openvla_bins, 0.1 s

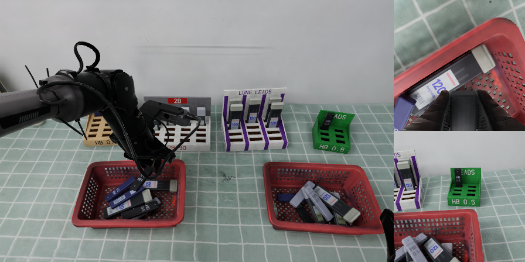R 333 133 384, 5 -53 85, 100 7 -1, 100. L -95 73 566, 18 63 76, 87 26 -42, 17. Camera 553, -2 -68 -73

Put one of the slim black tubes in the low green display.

127 127 127 126 130 122 255 132 127 127 129 127 124 0
